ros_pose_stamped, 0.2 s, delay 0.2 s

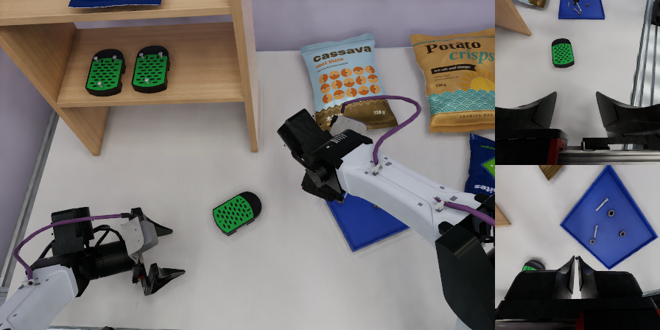R 335 -92 73, 42 -14 -90, -39 -92 -4, 6. L 206 206 59, 36 -85 -38, -92 -40 2, 83. Camera -14 -12 852, 46 9 -88, 4 -100 -8
right_pose: {position: {x: 0.3347, y: -0.0915, z: 0.0729}, orientation: {x: 0.953, y: -0.200, z: 0.224, w: 0.026}}
right_gripper: {position: 0.0065}
left_pose: {position: {x: 0.2058, y: 0.2059, z: 0.0587}, orientation: {x: 0.698, y: -0.453, z: 0.459, w: 0.312}}
left_gripper: {position: 0.0831}

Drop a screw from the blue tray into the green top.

right_pose: {position: {x: 0.3381, y: -0.0533, z: 0.1062}, orientation: {x: 0.927, y: -0.044, z: 0.373, w: -0.005}}
right_gripper: {position: 0.0000}
left_pose: {position: {x: 0.2057, y: 0.2057, z: 0.0588}, orientation: {x: 0.697, y: -0.453, z: 0.459, w: 0.312}}
left_gripper: {position: 0.0832}
